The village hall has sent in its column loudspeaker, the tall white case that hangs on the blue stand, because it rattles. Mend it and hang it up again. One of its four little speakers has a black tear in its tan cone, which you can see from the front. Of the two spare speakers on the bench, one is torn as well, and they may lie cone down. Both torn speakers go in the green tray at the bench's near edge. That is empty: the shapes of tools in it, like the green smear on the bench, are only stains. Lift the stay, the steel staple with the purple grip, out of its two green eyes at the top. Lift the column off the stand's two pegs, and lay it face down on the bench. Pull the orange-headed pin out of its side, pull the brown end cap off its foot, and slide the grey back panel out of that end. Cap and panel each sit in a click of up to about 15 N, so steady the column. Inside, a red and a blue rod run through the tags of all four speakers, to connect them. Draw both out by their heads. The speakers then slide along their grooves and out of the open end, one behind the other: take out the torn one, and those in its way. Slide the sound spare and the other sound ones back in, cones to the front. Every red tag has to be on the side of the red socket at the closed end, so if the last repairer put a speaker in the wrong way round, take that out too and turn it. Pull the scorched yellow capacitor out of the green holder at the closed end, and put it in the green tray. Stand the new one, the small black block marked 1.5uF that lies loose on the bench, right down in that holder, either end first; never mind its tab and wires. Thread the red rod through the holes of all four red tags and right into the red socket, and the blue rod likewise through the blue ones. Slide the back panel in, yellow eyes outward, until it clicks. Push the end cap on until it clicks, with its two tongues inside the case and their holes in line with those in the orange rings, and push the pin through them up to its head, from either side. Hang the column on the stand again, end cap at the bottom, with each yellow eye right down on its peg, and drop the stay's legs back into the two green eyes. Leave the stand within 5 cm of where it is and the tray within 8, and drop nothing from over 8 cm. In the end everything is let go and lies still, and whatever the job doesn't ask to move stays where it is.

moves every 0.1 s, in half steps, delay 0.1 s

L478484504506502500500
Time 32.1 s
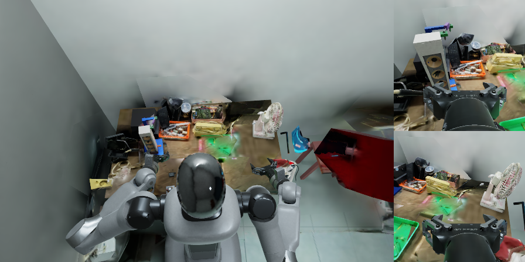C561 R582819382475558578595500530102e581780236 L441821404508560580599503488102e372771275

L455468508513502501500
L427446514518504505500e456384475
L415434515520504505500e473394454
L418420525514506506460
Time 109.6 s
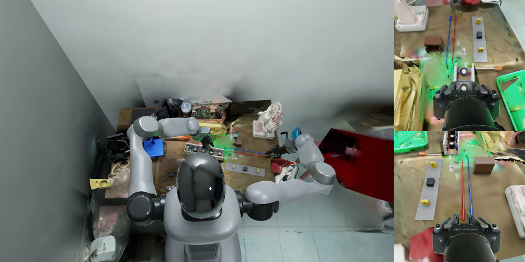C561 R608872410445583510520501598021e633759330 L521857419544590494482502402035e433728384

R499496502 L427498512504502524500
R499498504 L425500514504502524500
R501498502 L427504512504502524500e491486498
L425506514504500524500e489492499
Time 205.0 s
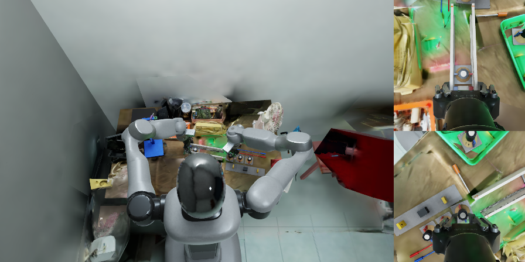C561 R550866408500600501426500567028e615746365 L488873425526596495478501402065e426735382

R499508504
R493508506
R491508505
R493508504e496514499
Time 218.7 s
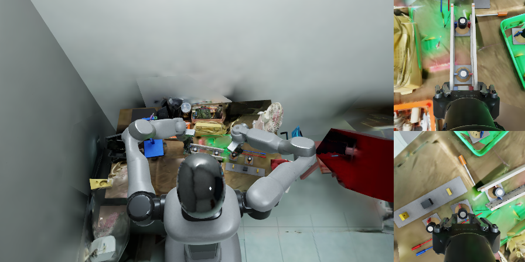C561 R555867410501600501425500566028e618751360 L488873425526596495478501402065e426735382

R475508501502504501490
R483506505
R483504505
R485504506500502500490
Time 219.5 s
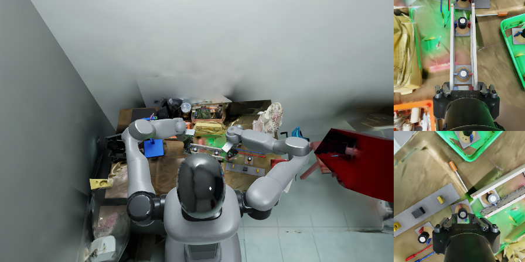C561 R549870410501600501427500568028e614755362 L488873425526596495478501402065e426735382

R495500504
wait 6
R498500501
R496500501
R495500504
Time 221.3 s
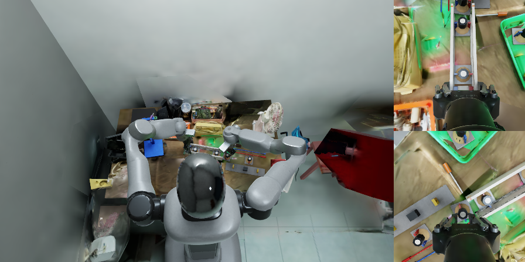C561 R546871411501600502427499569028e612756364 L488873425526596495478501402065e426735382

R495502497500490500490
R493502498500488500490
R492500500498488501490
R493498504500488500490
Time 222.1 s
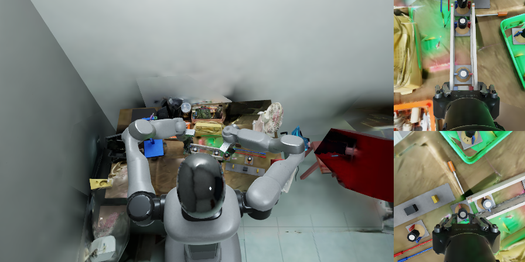C561 R545871412501600501419500559028e610756366 L488873425526596495478501402065e426735382

R491498505
R497498503
hold
hold
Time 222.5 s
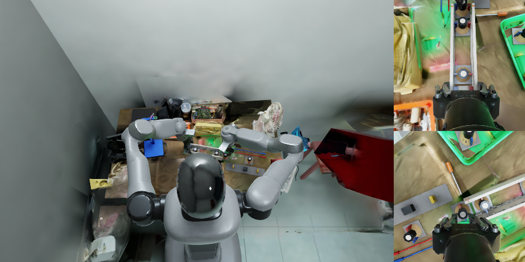C561 R543871412501600501418500558028e608757367 L488873425526596495478501402065e426735382

R481498505498500501490
R463500510
R454500513
R461500511
R469500509
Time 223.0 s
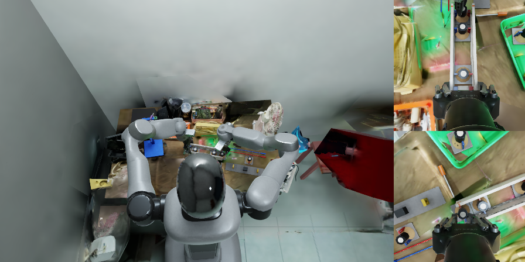C561 R536871414501600500418500557028e604758370 L488873425526596495478501402065e426735382

R477500506
R481498505
R483498505
R483500505
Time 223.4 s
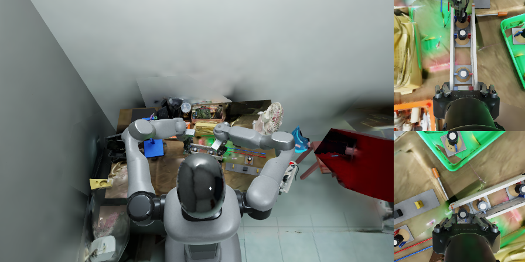C561 R532871415501600500418501558028e600758372 L488873425526596495478501402065e426735382

R483500505
R485500504
R487498504
R487498504
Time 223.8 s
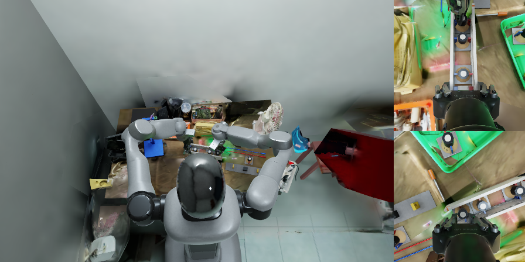C561 R530871416501600500418500557028e598759373 L488873425526596495478501402065e426735382

R490500503
R492500502
hold
hold
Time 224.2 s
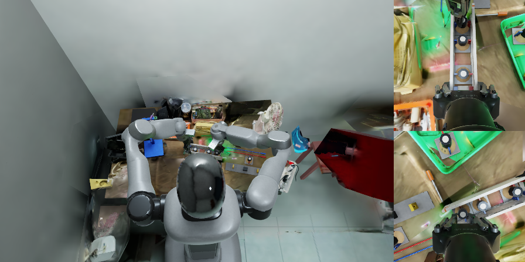C561 R528871416501600500418500558028e598759374 L488873425526596495478501402065e426735382

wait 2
R498500501501502502514
R500500500501502502509
R502500499500500500507
R503500497
hold
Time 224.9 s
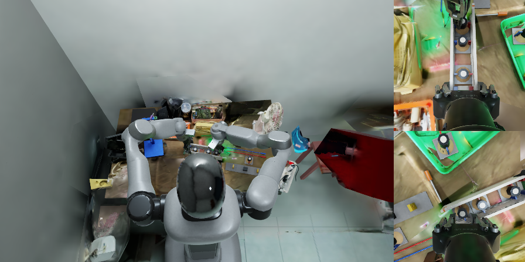C561 R528871416500600501419500558036e598759373 L488873425526596495478501402065e426735382

hold
R501476498
R502452499
R525446501
R549454499
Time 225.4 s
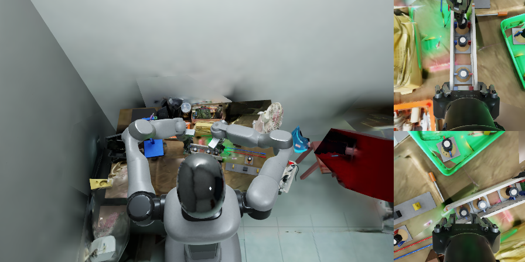C561 R529865416500600500418500557036e601756372 L488873425526596495478501402065e426735382

R548474495
R550484494
R560488492
R577488493
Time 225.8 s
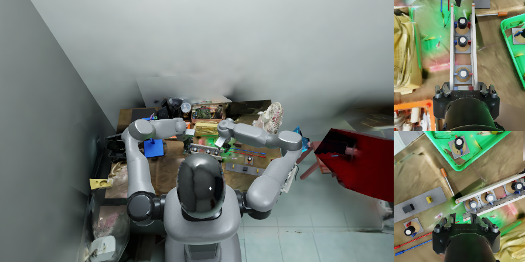C561 R541861414500600500418500558036e609752368 L488873425526596495478501402065e426735382

R545494496
R544496494
R556496493
R581498492
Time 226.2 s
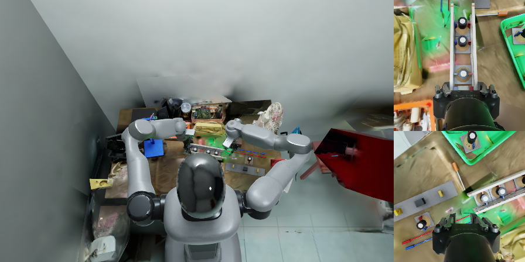C561 R552860412500600500418500558036e616750362 L488873425526596495478501402065e426735382

R548498495
R546502494
R556502493500498500500
R580506490
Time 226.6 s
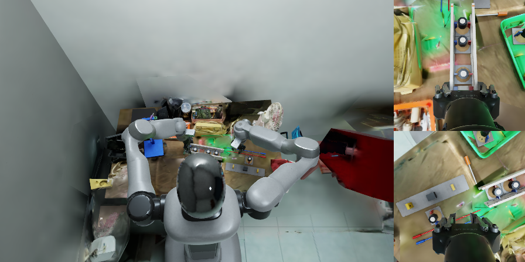C561 R563860411500600500418500557036e622748356 L488873425526596495478501402065e426735382

R549502497
R545504496
R546506495
R556510493
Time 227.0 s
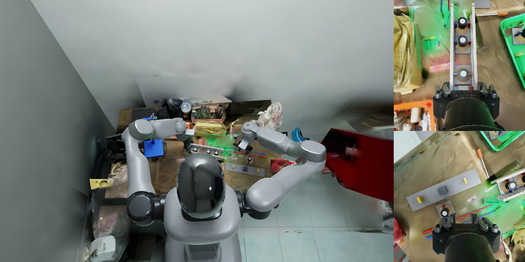C561 R573861410500600500418500557036e626746351 L488873425526596495478501402065e426735382

R544510494
R534508495
R528506496
R524506497
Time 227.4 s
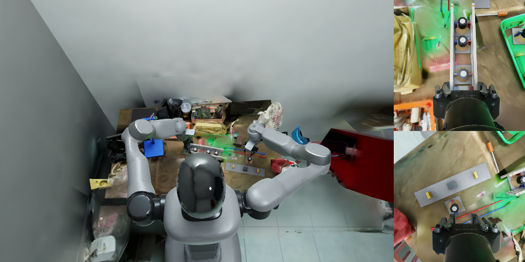C561 R580862409500600500418500557036e629745347 L488873425526596495478501402065e426735382

R522506496
R518504497
R516504498
R516504498e505508488
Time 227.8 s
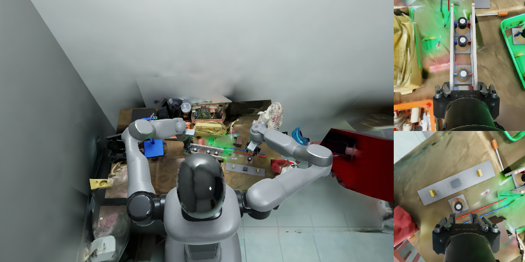C561 R583863408500600500418500557036e630745346 L488873425526596495478501402065e426735382

R516506498e505510488
R514504498
R509502502
R505500503
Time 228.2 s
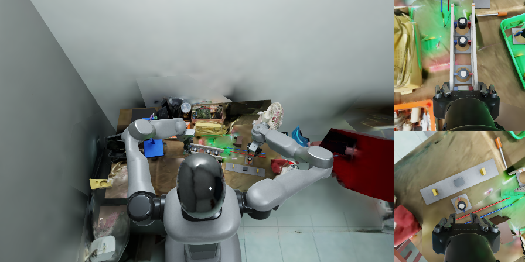C561 R585864408500600500418500557036e631746344 L488873425526596495478501402065e426735382

hold
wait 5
R495508491
R489518482
R488524478
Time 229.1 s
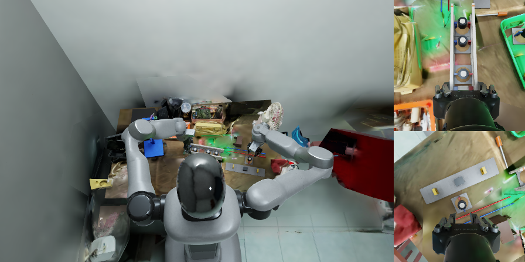C561 R584865407500600501418500558036e631746344 L488873425526596495478501402065e426735382

R491524482
R490522486
R491516490
R496514493
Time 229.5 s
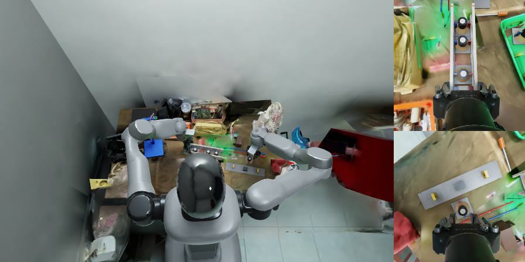C561 R583869405500600500418500558036e630748344 L488873425526596495478501402065e426735382

R497512497
R497514497
R498514499
R499516498
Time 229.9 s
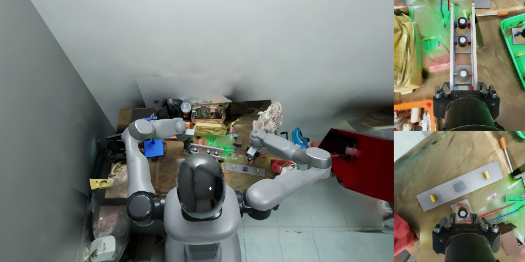C561 R583871404500600500418500558036e630748344 L488873425526596495478501402065e426735382

R499512498
R499506496
hold
R498502499500498500464
